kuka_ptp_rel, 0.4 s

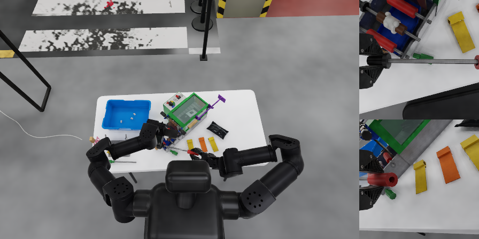R joints -89 -56 125 -141 127 -37 35, 339 -54 132, 52 53 -67, -84 20 -50, 24. L joints -59 45 -77 -116 -28 56 -91, 396 150 122, 0 2 -100, -97 24 0, 17. Camera -93 15 1377, 47 1 -88, 1 -100 -1

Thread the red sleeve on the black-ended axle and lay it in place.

R: PTP_REL {A1 1.61, A2 5.96, A3 -3.77, A4 2.77, A5 -5.41, A6 -1.34, A7 3.09}
R: GRIP(10.5)
L: GRIP(1.3)
